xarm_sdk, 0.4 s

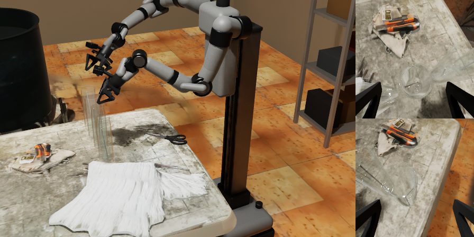R 566 -267 275, 70 26 -67, 35 -94 0, 86. L 607 -10 263, 64 -30 -71, -41 -91 2, 78. Base. Camera 1039 1644 1120, -38 -78 -50, -90 43 0
right.set_servo_cartesian([565.8, -266.9, 274.5, -180.0, -48.3, 20.4])
right.set_gripper_position(813)
left.set_servo_cartesian([606.7, -10.0, 263.2, 178.4, -45.0, -23.1])
left.set_gripper_position(734)
base.move(0.0, 0.0, 0.0)

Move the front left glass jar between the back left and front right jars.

right.set_servo_cartesian([565.7, -266.9, 274.3, -180.0, -48.2, 20.5])
right.set_gripper_position(818)
left.set_servo_cartesian([592.2, 82.4, 280.5, 180.0, -47.5, -28.3])
left.set_gripper_position(850)
base.move(0.0, 0.0, -0.1)
